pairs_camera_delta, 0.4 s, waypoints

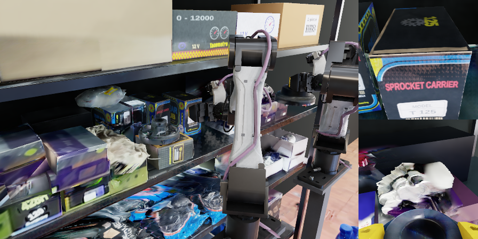R 427 -140 1002, -39 -21 90, 92 -12 37, 52. L 81 -39 989, -61 -13 78, 79 -19 58, 93. Camera 420, 0 -94 -34

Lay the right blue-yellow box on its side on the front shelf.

R: position x=+0 y=+0 z=+0 rotation rx=-0.1 ry=-0.1 rz=+0.0 grip=-17 | L: position x=-38 y=-10 z=+45 rotation rx=+0.2 ry=-0.7 rz=-0.3 grip=+1
